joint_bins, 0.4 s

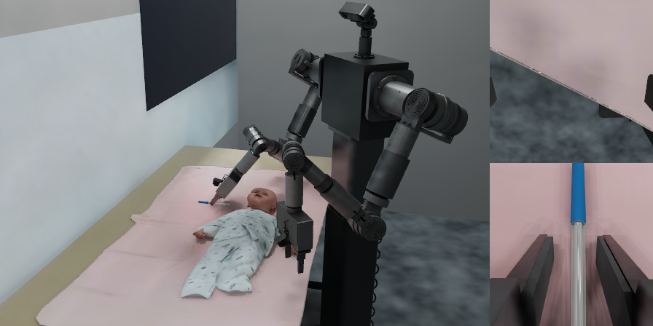R joints 120 -98 -116 -89 -26 98 51, 493 -215 18, 52 -33 -79, -54 -84 0, 22. L joints -116 -87 106 -110 -13 135 -21, 445 423 94, -3 1 -100, -2 -100 -1, 80. Camera 1019 1623 870, -31 -89 -34, -94 33 0

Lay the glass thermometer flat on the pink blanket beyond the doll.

128 128 127 127 128 128 129 4 128 128 128 128 128 128 128 255
